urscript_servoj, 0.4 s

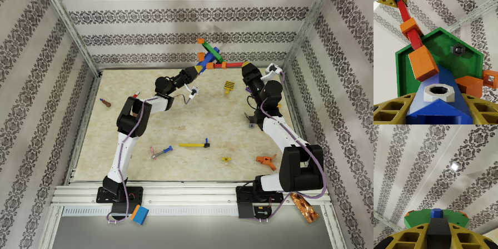R joints 4 79 48 40 -13 61, 439 -237 349, 94 30 15, 28 -45 -85, 16. L joints -23 139 94 77 39 104, 503 -50 276, 33 -86 40, 66 -10 -75, 38. Camera -173 -11 966, 49 2 -87, 0 -100 -2
servoj([0.0674, 1.3753, 0.8309, 0.7067, -0.2267, 1.0680]) # right
rq_move(211) # right
servoj([-0.4010, 2.4254, 1.6375, 1.3382, 0.6789, 1.8213]) # left
rq_move(151) # left

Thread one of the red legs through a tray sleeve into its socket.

servoj([0.0808, 1.3840, 0.8371, 0.7132, -0.2109, 1.0671]) # right
rq_move(226) # right
rq_move(255) # left
